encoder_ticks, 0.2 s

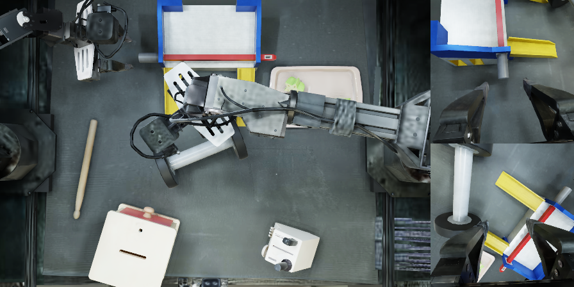R joints -11 22 -17 1 71 -47, 89 36 165, 3 22 -98, 79 59 16, 52. L joints 54 -7 44 -52 39 90, 215 182 104, 0 -64 -77, -100 -2 1, 51. Camera -1 1 854, 3 -1 -100, 1 -100 1
1922,2293,1859,2063,2858,1512,52,2667,1968,2548,1452,2495,3071,51

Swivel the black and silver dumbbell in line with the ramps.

1946,2298,1857,2059,2866,1583,52,2667,1968,2548,1452,2495,3071,52
